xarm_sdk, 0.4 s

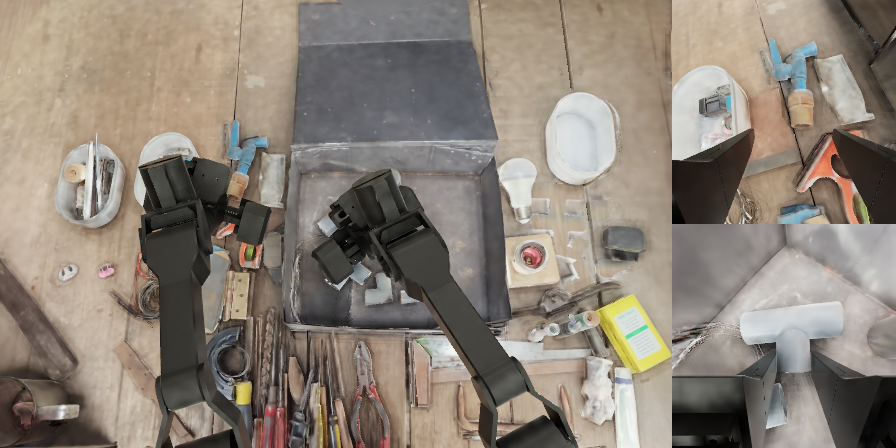R 529 112 23, 38 39 -84, 63 -77 -7, 25. L 571 330 62, 58 -1 -81, -26 -95 -17, 71. Camera 272 95 895, 29 5 -96, 1 -100 -5
right.set_servo_cartesian([529.3, 112.3, 22.6, -175.0, -32.8, 36.4])
right.set_gripper_position(245)
left.set_servo_cartesian([571.3, 329.9, 62.2, -168.1, -33.9, -21.8])
left.set_gripper_position(698)

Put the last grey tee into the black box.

right.set_servo_cartesian([531.2, 113.4, 21.4, -175.1, -33.5, 36.4])
right.set_gripper_position(421)
left.set_servo_cartesian([571.5, 329.9, 62.5, -168.1, -33.9, -21.8])
left.set_gripper_position(690)
